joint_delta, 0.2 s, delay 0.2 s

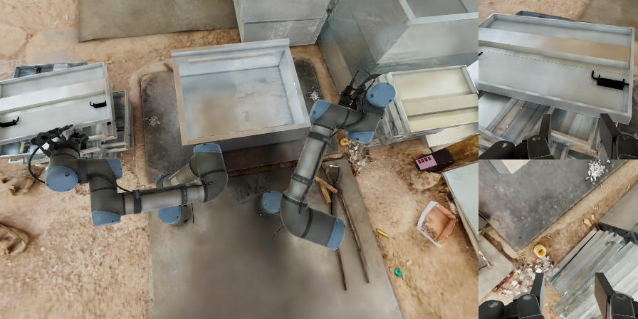R joints -116 -76 -79 -89 82 -86, 337 -635 559, 33 -32 -89, 77 -46 45, 44. L joints 9 -51 -102 -91 36 58, 304 570 581, 76 38 -53, 45 -89 0, 43. Camera -109 -14 1374, 30 -9 -95, -11 -99 5

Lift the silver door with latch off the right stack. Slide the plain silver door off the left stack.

R391379631519475157499 L511496499517486490501
